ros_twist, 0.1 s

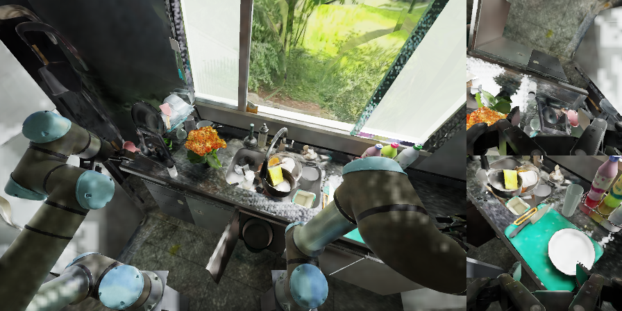R 176 -783 265, 44 25 -86, 46 -89 -3, 85. L 372 364 400, 43 0 -90, -2 100 0, 88. Camera -92 -57 959, 66 0 -75, 0 -100 0

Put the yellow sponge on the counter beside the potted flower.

right_twist: {linear: {x: 0.001, y: 0.024, z: 0.027}, angular: {x: -0.03, y: 0.10, z: -0.02}}
right_gripper: {position: 0.088}
left_twist: {linear: {x: 0.000, y: 0.000, z: 0.000}, angular: {x: 0.00, y: 0.00, z: 0.00}}
left_gripper: {position: 0.088}
